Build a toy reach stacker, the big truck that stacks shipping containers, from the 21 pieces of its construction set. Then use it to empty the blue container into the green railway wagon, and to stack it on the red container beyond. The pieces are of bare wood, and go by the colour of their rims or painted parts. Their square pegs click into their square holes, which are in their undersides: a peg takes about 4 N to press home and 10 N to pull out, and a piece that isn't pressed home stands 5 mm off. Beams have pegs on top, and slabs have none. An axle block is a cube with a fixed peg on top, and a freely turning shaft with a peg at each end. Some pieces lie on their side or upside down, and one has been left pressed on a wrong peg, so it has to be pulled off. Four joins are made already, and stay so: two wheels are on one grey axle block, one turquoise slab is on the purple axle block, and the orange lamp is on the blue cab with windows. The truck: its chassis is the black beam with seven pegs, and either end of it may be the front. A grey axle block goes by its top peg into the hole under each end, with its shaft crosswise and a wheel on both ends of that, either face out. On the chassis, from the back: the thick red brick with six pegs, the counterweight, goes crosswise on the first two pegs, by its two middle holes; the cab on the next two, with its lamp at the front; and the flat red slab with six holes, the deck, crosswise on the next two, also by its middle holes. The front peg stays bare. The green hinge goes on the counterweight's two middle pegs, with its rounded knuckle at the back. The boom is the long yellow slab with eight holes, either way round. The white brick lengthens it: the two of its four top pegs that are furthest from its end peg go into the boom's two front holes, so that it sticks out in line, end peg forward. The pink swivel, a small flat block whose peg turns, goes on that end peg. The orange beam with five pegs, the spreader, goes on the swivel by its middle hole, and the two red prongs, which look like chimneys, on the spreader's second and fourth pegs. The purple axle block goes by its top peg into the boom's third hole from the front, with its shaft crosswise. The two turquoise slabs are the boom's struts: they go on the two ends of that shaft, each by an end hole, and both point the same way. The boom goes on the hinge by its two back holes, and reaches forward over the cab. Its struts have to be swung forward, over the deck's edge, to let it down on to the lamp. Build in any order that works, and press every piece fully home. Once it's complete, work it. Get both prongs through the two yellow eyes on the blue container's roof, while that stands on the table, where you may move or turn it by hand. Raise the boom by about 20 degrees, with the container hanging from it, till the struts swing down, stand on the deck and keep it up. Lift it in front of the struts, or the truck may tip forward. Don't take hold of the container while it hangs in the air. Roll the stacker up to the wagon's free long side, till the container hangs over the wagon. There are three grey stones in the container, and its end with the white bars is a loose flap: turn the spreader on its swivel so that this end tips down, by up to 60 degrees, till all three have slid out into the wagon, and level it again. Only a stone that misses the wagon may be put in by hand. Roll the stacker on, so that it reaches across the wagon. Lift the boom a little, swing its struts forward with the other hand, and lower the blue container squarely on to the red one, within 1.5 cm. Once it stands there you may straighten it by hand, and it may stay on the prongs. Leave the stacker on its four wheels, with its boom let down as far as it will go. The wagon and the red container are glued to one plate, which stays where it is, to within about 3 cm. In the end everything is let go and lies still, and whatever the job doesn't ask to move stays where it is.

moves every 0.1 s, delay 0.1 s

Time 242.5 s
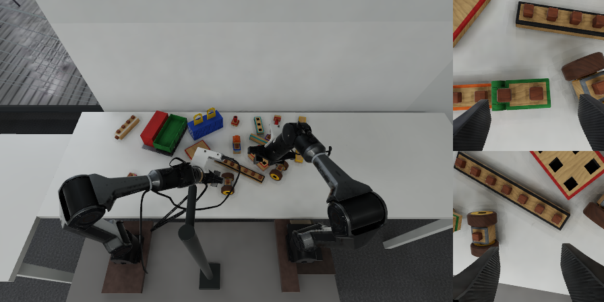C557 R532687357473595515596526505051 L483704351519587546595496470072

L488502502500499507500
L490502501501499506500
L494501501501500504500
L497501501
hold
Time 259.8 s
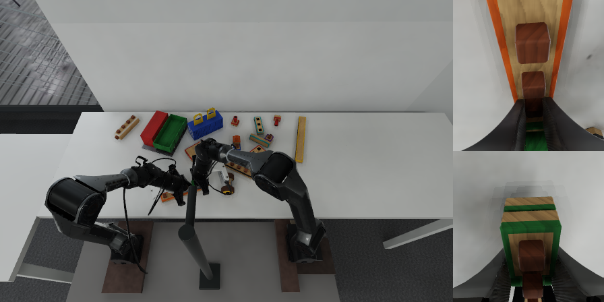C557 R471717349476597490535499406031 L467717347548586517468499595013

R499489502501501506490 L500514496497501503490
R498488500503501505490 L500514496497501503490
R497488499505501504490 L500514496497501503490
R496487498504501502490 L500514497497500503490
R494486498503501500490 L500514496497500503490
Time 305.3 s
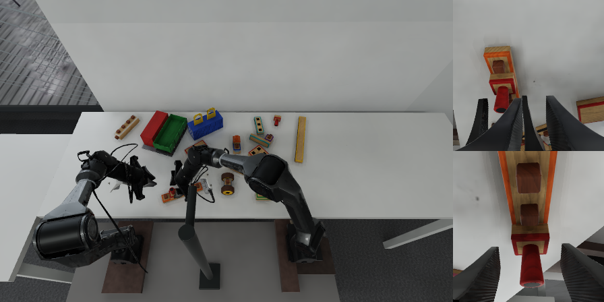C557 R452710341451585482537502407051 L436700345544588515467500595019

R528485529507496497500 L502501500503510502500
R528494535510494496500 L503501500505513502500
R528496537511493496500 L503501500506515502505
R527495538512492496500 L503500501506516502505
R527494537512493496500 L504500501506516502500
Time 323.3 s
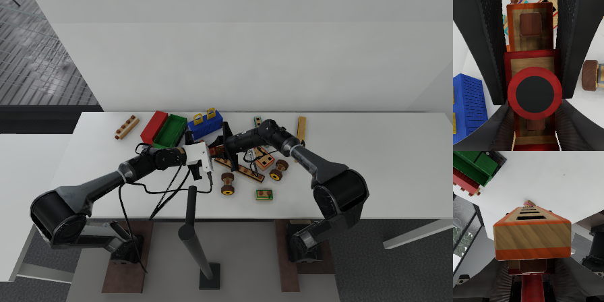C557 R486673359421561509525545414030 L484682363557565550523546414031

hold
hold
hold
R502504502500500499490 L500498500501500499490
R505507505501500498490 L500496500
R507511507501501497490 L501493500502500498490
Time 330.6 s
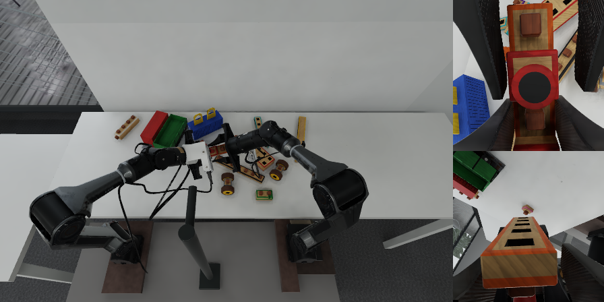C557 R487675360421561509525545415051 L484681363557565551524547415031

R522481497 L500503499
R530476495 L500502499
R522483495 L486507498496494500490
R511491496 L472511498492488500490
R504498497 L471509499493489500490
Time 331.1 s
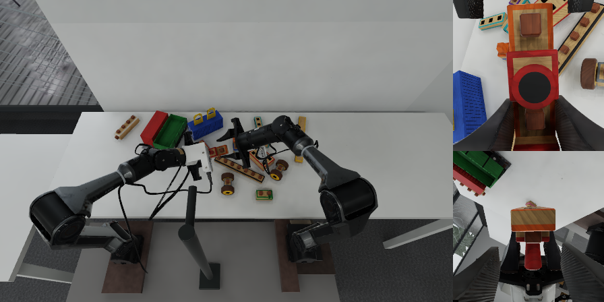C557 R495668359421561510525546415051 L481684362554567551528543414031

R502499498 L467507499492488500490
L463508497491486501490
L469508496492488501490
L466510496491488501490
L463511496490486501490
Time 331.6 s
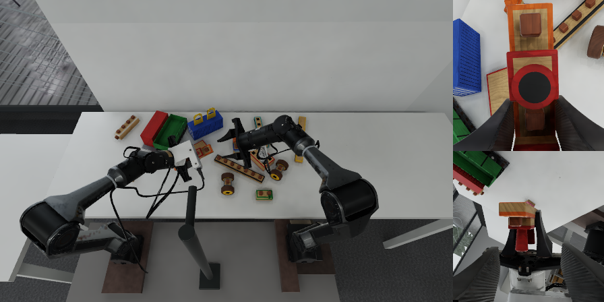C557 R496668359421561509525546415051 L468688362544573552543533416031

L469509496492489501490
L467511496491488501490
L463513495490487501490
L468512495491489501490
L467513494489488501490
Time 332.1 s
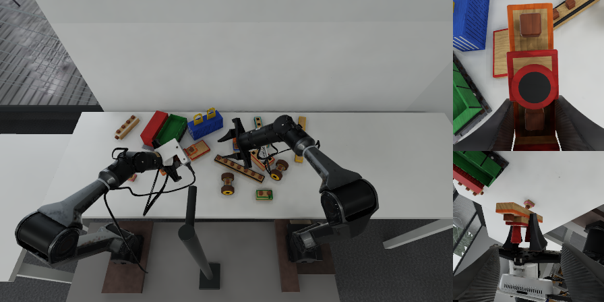C557 R496668359421561509525546415051 L453692361534579551559525423031

L464514493488486501490
L470512493490488501490
L468514492489488501490
L464515492488487501490
L470514492489489501490
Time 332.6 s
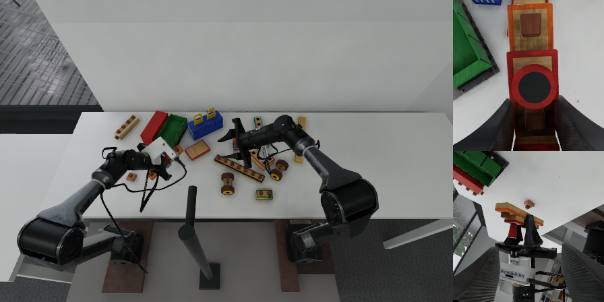C557 R496668359421561509525546415051 L440695361524584548573517433031

L469516491487488500490
L465519490486487500490
L470518490487489500490
L469518490486489500490
L467519489485488500490
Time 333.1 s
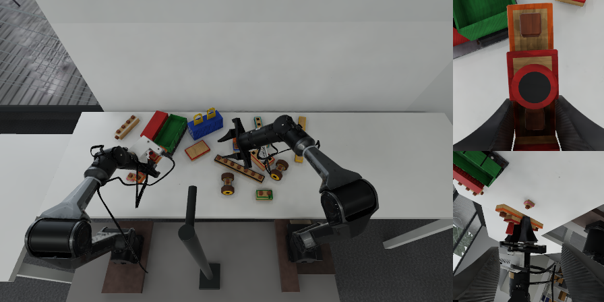C557 R496668359421561509525546415051 L427699360516589542584511446031

L472517489486490500490
L474515490487490500490
L477513490488491500490
L478513490488491499490
L481512490488493499490
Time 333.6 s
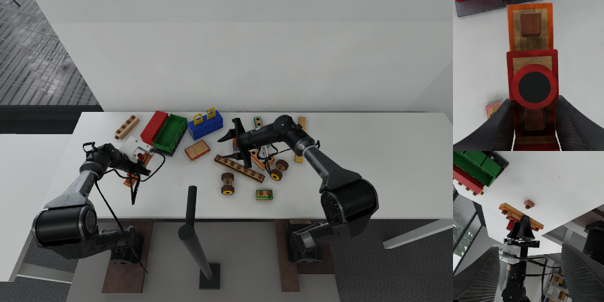C557 R496668359421561509525546415051 L415703359509593534592506460031

L488510490490496499490
L493511490492498499490
L496512490492499498490
L497514490493499498490
L497514490493499499490
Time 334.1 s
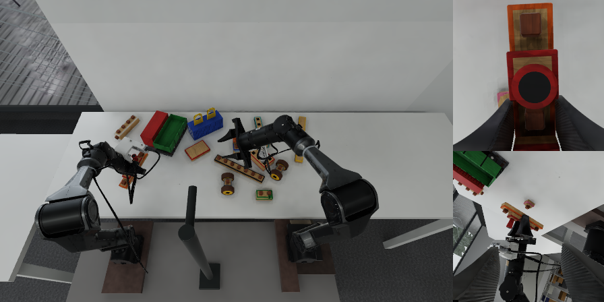C557 R496668359421561509525546415051 L411706358507595530594504465031

L497514491494499499490
L498515491494499498490
L498514490494499499490
L500511490494500498490
L501508490494501498490
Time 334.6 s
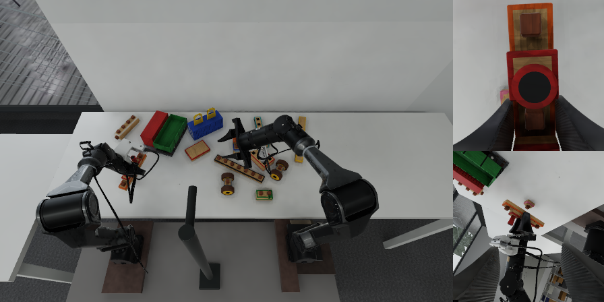C557 R496668359421561509525546415051 L409709358506595529594504468031

L502507490494501498490
L503507490495501498490
L503506491495501498490
L503506490495501498490
L503505491495501498490
L503504492496500499490
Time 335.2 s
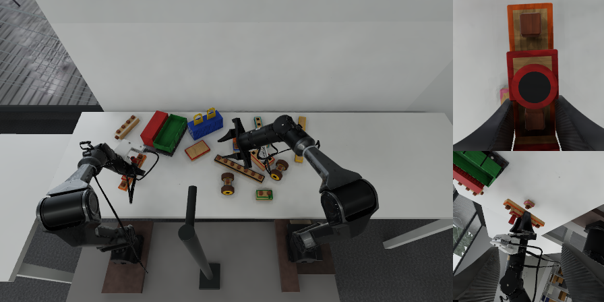C557 R496668359421561509525546415051 L409710357506596527594503467031

L502503494497500499490
L501502497
L501501498
hold
hold
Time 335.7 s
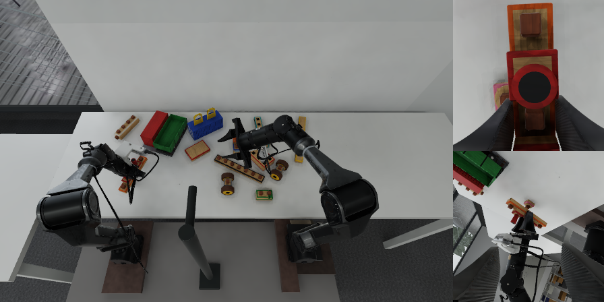C557 R496668359421561509525546415051 L410710356507597525594501467031

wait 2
L493502503500498500490
L487504506500496501490
L484505507500496501490
L486502509502496501490
L487502510503497502490
L489502510503498502490
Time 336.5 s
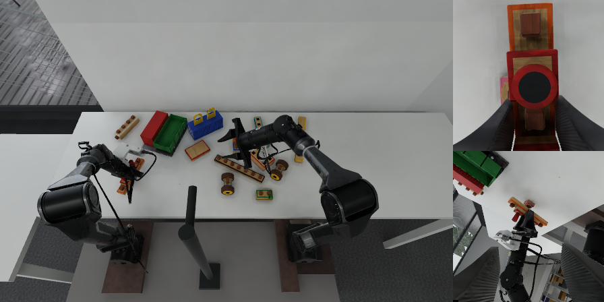C557 R496668359421561509525546415051 L406713356507597522596500472031

L490503509503498502490
L491503509503499501490
L493501508503499501490
L495499507503500501490
L495500507503499501490
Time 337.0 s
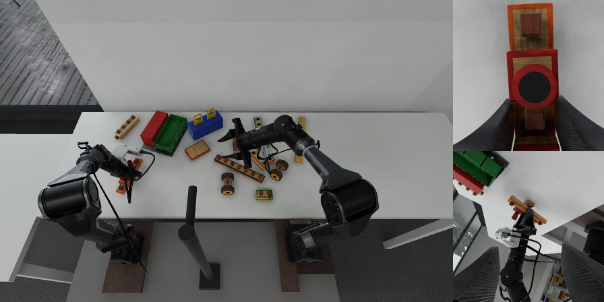C557 R496668359421561509525546415051 L405715356506597522596500473031

L496502507503500502490
L496503506503499502490
L496504504503499501490
L497504503
L497504502
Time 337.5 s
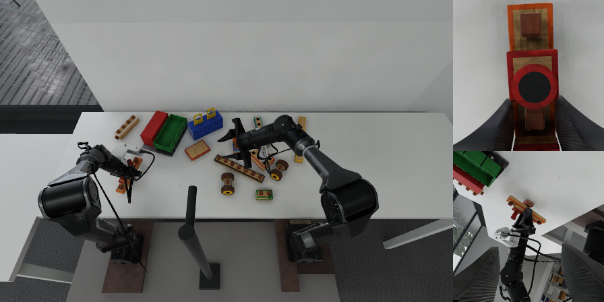C557 R496668359421561509525546415051 L404715357506597524596501474031

L497503502
L498503502
L498504502
L497504502
L498503502
L498503501
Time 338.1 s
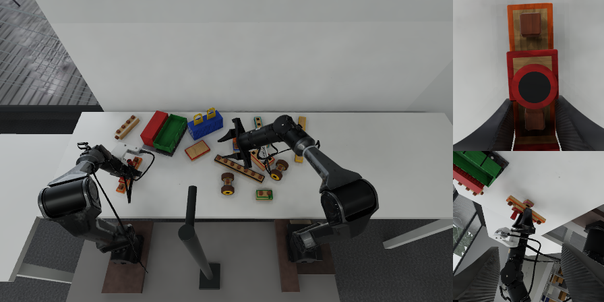C557 R496668359421561509525546415051 L404715358506597525596501473031

L498503501
L498503501
L498503500
L498503500
L498503500
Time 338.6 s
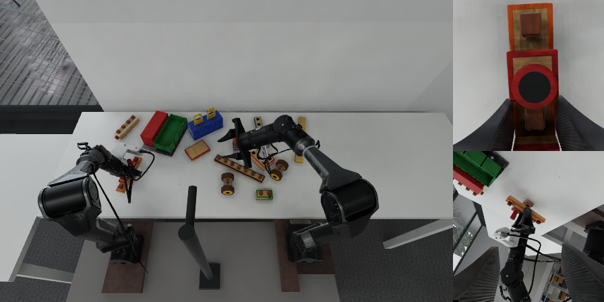C557 R496668359421561509525546415051 L404715358506597526596501474031

L499503500
L499503500
L499503499
L499498500
L498494500
L498495501
L498495501
L498495503
L497496504
L497497503
L498499501
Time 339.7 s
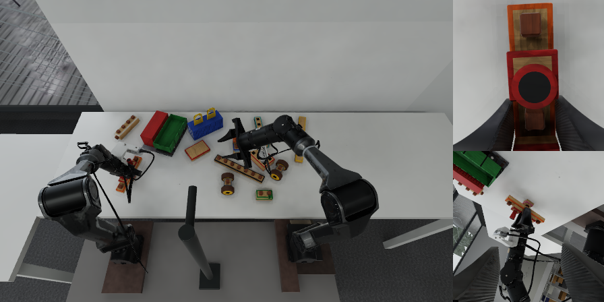C557 R496668359421561509525546415051 L404715359506597525596501474031

L499500501
L499501501
L497502500
L496502499
L497502499
L498502498
L499502498
L500502498
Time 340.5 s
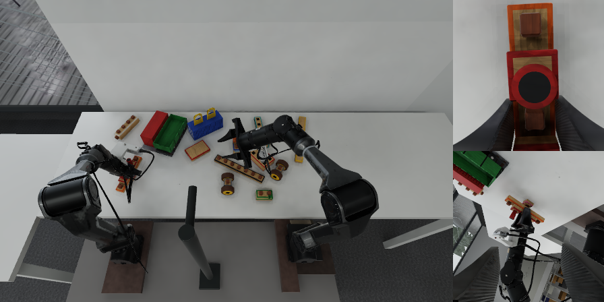C557 R496668359421561509525546415051 L403715359506596526596501474031

L501501499
L501501500
L500501501
L500501502
L500501502
L500501502
L499501502
L498501501
L498501500
L497502499
L498502498
L498502497
L499502498
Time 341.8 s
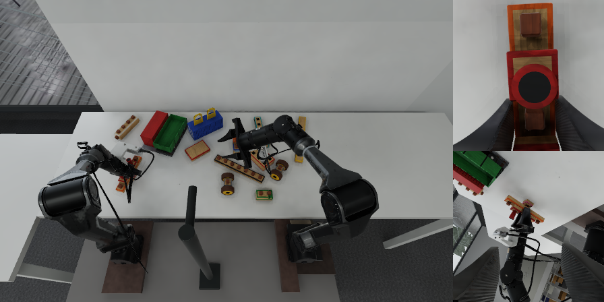C557 R496668359421561509525546415051 L403715359506596526596501474031

L500503499
L500503499
L499503499
L499503498
L499503498
L499503498
L499503498
L499503498
L499503498
L499503498
L499503498
L499503498
L499503498
L499503498
L499496499
L499489499
L499490499
L500491499
L499491501
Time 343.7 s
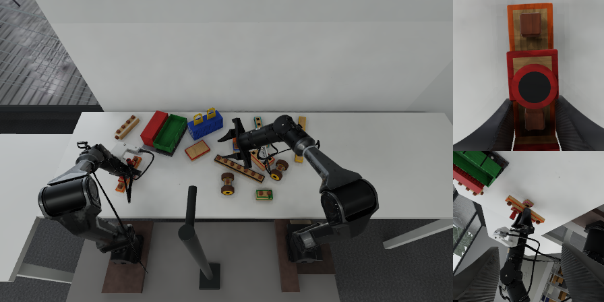C557 R496668359421561509525546415051 L403715358506597524597501474031

L499491502
L499491502
L499491502
L499492502
L499493502
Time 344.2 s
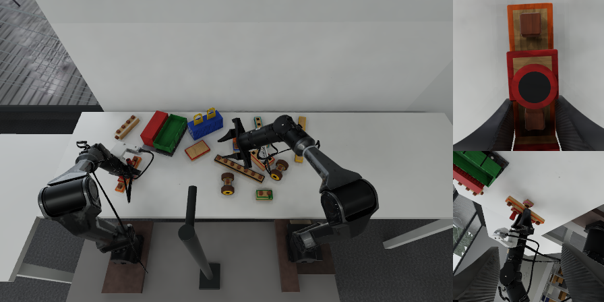C557 R496668359421561509525546415051 L403714358506597524596501474031

L500496502
L500498501
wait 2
L500502501500504500490
L500503501500508500490
L500505501500511500490
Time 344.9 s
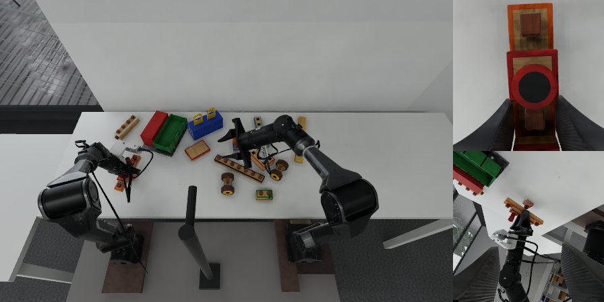C557 R496668359421561509525546415051 L403713359505597525596502471031

L501507501499511500490
L502509501499507499490
L502509501499504499490
L502509500
L501508499
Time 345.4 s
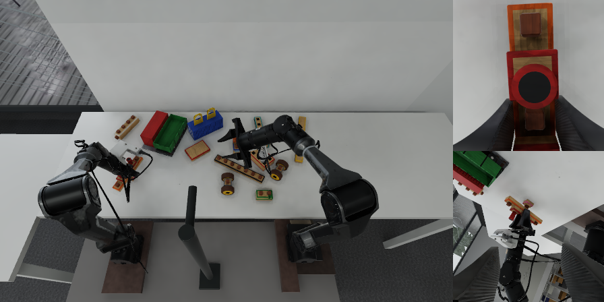C557 R496668359421561509525546415051 L403714359508597524592502461031

L501507499
L501507499
L501507499
L501506499
L501506499
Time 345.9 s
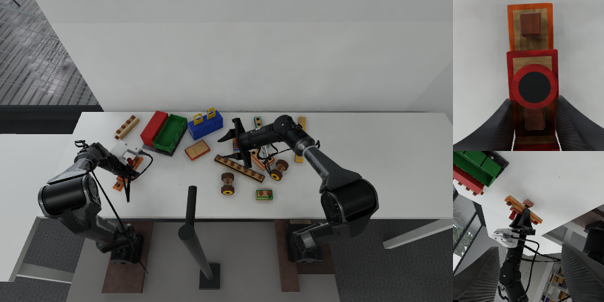C557 R496668359421561509525546415051 L403715359508597525592502461031

L500505499
L500503500
L501503499
hold
hold
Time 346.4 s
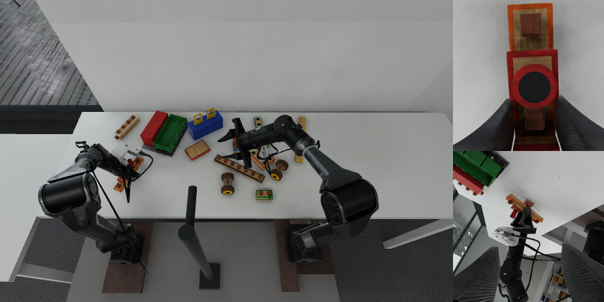C557 R496668359421561509525546415051 L403716359508597524592502462031

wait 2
L500503499
L499507497499500500490
L500510495497501500490
L501512493496501499490
L502513491495501499490
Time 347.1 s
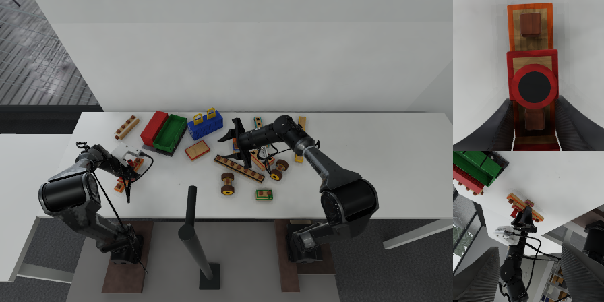C557 R496668359421561509525546415051 L403717359508597524592502461031

L503513489494501499490
L503511490495500499490
L502510490495500499490
L502510490495500499490
L502511490495500499490
L501507494497500499490
L500503497499500500490
L499501499500500500490
L499499502501499500490
L499499501
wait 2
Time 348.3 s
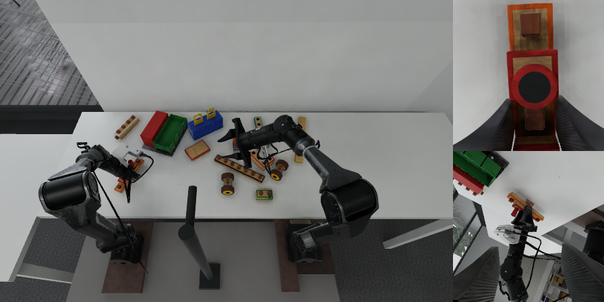C557 R496668359421561509525546415051 L403718359508597524592502461031

hold
hold
R500505503505493497500 L499499500500500500521
R501510505509487495500 L499499500500500500521
R502514506512482493500 L499500500500500500517
R502518506513480492500
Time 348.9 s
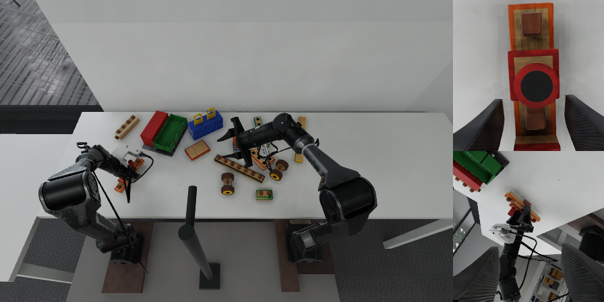C557 R496669360422563506535551422051 L403718359508597524592502462051

R502519506513480491500 L499492498
R502519506513480491500 L499484496
R503519505513479491500 L498472492
R502518505513479492500 L497463488
R502518504513479492500 L498473490
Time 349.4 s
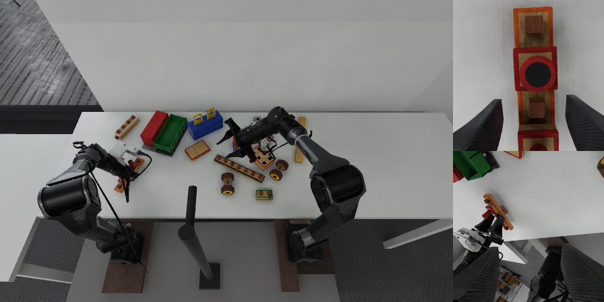C557 R497675363429570498560558445051 L402711358508596526592502462051

R502518504513479492500 L500485494
R502518503513478491500 L500495497
R501517503514478491500 L500497498
R501517502514478491500 L500497499
R501517503514478491500 L500497499
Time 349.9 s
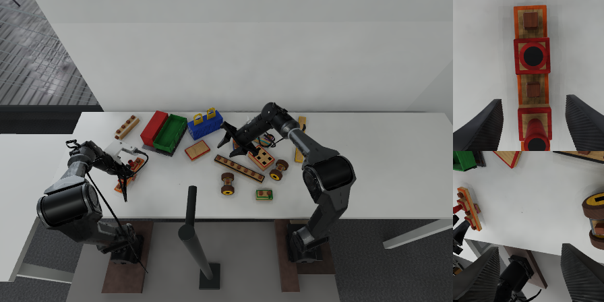C557 R498682366438578493577559475051 L402708356509597525592502462051

R502517503513478491500 L500498499
R502517503513478491500
R502517503514478491500
R502517503514478491500
R503517504514478491500
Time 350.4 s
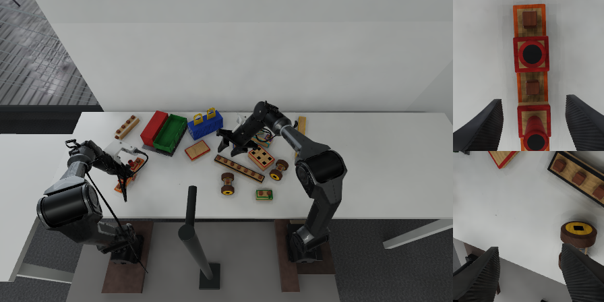C557 R499688368449585491585552508051 L402707356509597524592501461051

R503516506515478491500
R503516507515478491500
R503516507516478491500
R503516508516479491500
R503515509517479491500
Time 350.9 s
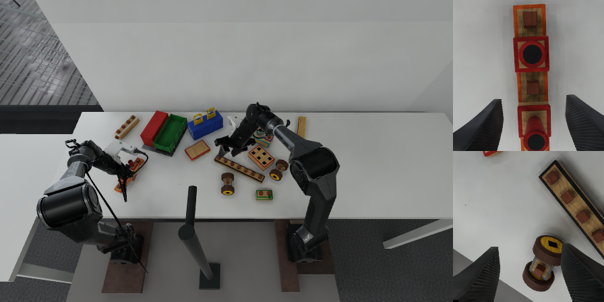C557 R500694369460591492583539541051 L402707356509597524592501461051

R503515510516479491500
R503515510517479491500
R504516510517478491500
R504516510517478491500
R505516509516480491500
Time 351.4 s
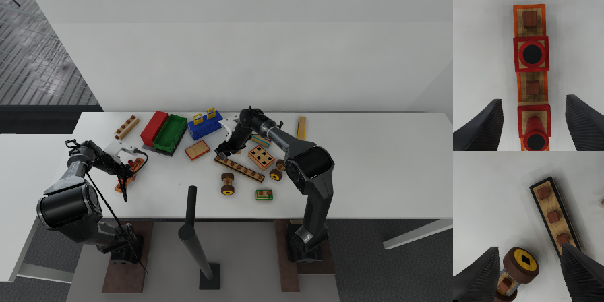C557 R501700372470595500570522568051 L402707356509597524592501461051

R505514508514482492500
R504512508513484492500
R504510507512486493500
R504510507512486493500
R504510508512486493500
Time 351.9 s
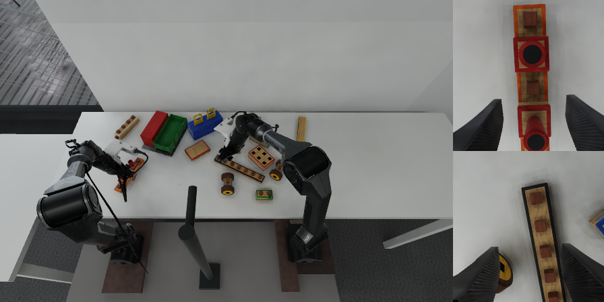C557 R502705374476597506556509583051 L402707356509597524592501461051

R504508507511488494500
R503505506508492495500
R503502505506495497500
R502501505505496497500
R502501505505497498500
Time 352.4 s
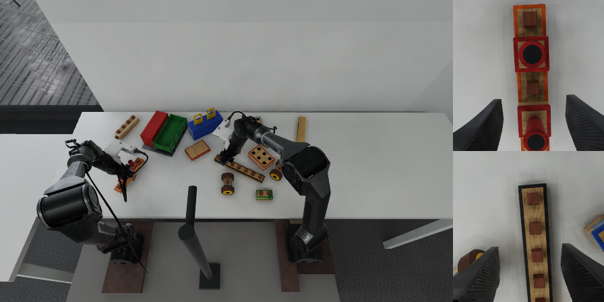C557 R502707375478597509549503587051 L402707356509597524592501461051

R502500504505497498500
R502500503504497498500
R501499502503498499500
R501498501
R500498501
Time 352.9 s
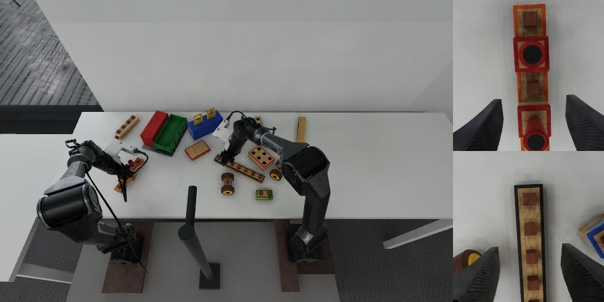C557 R503708376479597512547499588051 L402707356509597524592501461051

R500498501
R500497500
R500498500
hold
hold
